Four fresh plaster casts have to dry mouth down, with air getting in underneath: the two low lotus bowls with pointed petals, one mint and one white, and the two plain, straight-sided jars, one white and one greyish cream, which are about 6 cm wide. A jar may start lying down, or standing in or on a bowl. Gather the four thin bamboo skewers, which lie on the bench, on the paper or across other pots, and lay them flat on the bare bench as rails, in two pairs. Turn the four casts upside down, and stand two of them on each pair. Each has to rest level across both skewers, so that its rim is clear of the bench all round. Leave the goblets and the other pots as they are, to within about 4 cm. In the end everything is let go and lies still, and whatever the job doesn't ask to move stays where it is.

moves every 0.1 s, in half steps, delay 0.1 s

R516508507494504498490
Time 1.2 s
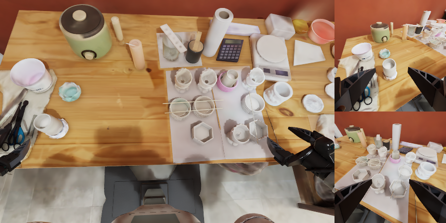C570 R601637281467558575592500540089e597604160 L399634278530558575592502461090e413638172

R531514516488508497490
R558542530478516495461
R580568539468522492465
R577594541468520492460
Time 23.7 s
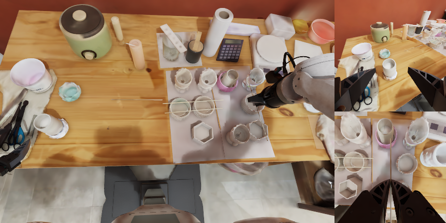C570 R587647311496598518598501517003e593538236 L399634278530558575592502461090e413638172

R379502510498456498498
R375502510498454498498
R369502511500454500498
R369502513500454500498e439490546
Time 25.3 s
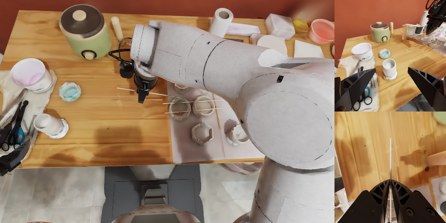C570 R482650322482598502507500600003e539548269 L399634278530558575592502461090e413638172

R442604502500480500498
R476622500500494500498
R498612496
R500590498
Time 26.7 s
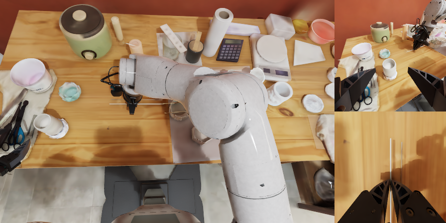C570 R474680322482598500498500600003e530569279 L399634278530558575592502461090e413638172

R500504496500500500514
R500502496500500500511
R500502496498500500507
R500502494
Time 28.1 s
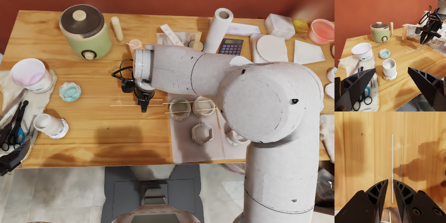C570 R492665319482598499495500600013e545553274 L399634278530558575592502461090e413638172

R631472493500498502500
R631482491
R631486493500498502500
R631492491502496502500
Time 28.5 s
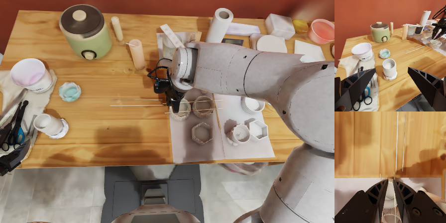C570 R519661317481598498492501600013e561546268 L399634278530558575592502461090e413638172

R633496491
R623510490500500502500e554494474
R615524492500498502500e545504485
R584524496
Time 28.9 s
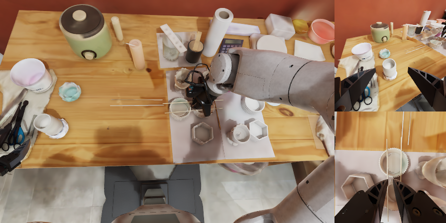C570 R544664314480598497489501599013e573544263 L399634278530558575592502461090e413638172

R552516500
R520506501
R508502503
hold
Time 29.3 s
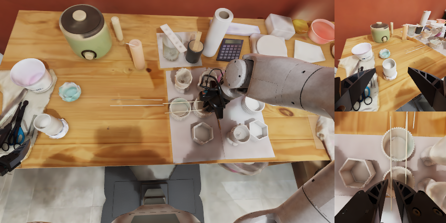C570 R551666314480598497490501599013e577545263 L399634278530558575592502461090e413638172

hold
R502498504
R502498504
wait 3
R500508502
R500518502
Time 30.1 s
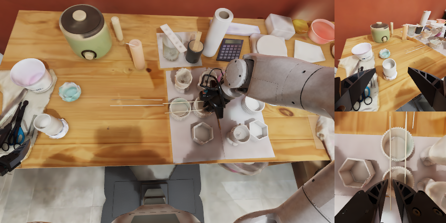C570 R551667314480598498490500599013e577546263 L399634278530558575592502461090e413638172

R500524500
R500522502
R500518502
R500514500
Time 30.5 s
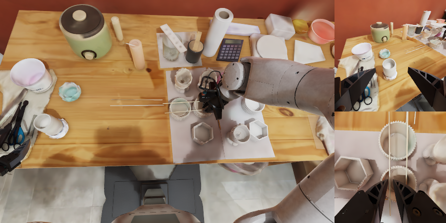C570 R551671315480598498490500599013e577548265 L399634278530558575592502461090e413638172

R498506500500498500487
R498502500500498500487
hold
hold
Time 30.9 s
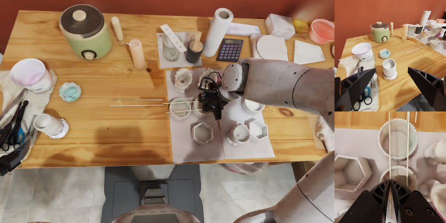C570 R551672315480598498489500599002e577548266 L399634278530558575592502461090e413638172

hold
hold
R500494500
R500488500
R500488500
R500492502
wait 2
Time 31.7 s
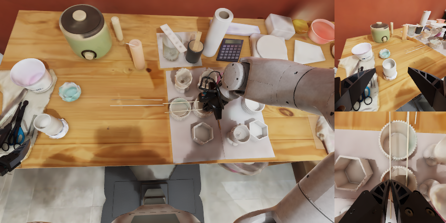C570 R551671315480598498489500599002e577547265 L399634278530558575592502461090e413638172

R500486500
R500474500
R474462496
R449458489500504500499
R427458483
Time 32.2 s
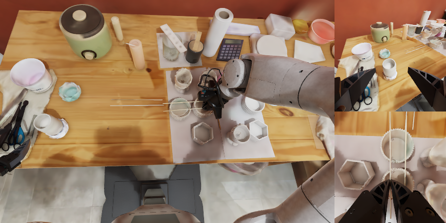C570 R546664313479598498491500600002e575544263 L399634278530558575592502461090e413638172

R423462481500502500499
R443472486
R464482492
R484492497
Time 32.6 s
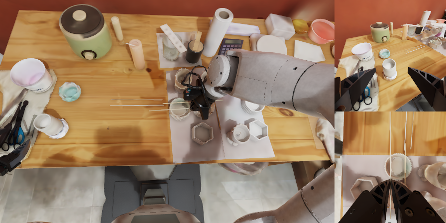C570 R534659310479598497492501600002e571541261 L399634278530558575592502461090e413638172

R494496500
hold
hold
R482500497
R464502492502502500499
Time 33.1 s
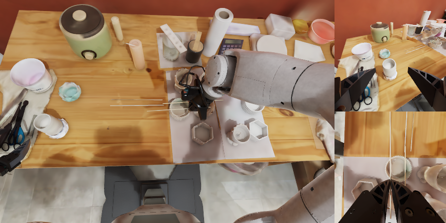C570 R533658310479598498492500600002e569540261 L399634278530558575592502461090e413638172

R425510481500502500499
R396516471500504500499
R376522464498502500499
R372526461498502500499
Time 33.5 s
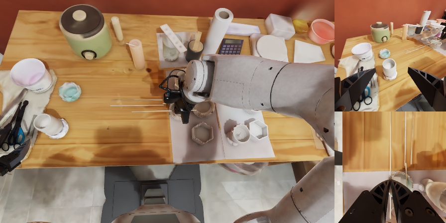C570 R513661306479598500496499600002e560541264 L399634278530558575592502461090e413638172

R378544466
R386562466498502500499
R424576475
R457580483e446548532
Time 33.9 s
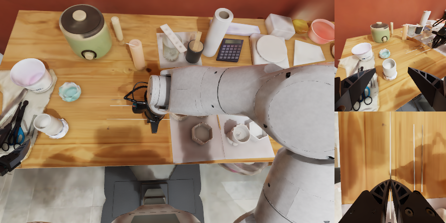C570 R491672300479598500498499600002e548547270 L399634278530558575592502461090e413638172

R485558491e467532520
R498534496
R500514502
R500508500
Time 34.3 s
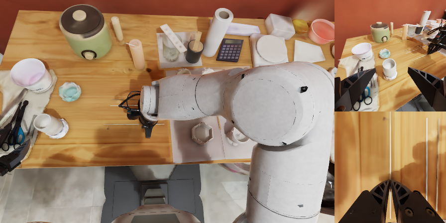C570 R489679299479598500498500600002e542553274 L399634278530558575592502461090e413638172

R500504500
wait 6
R500504500
R500506498
R502502498500500500514
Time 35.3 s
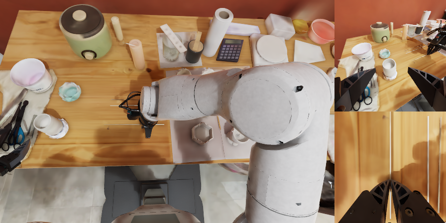C570 R489680299479598499498500600002e542553274 L399634278530558575592502461090e413638172

R502502498500500500512
R500502498500500500508
R500502496
R502502494
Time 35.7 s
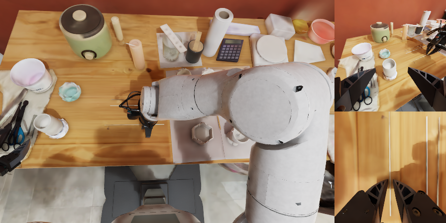C570 R489680300479598500498499600013e542553274 L399634278530558575592502461090e413638172

R502502494
R500502494
R500502494
R502502494
R502502494
R502484496
R504466496
R533434514
R560412526500498502500
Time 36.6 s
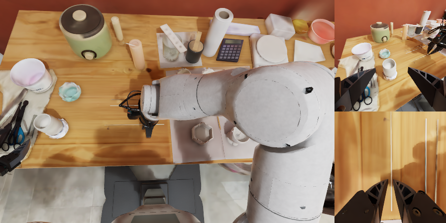C570 R492674299479598499497501600013e546549272 L399634278530558575592502461090e413638172

R593422542
R609442549502498500500
R621464550
R623476554502498500500
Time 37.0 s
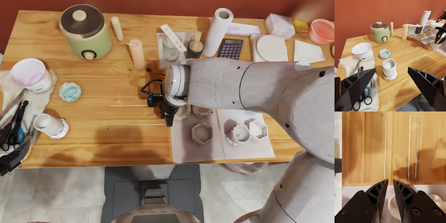C570 R513662308479598498494501600013e558542266 L399634278530558575592502461090e413638172

R627488555e547500489
R627492555502500500500e542506495
R621508550
R611524548500500500500
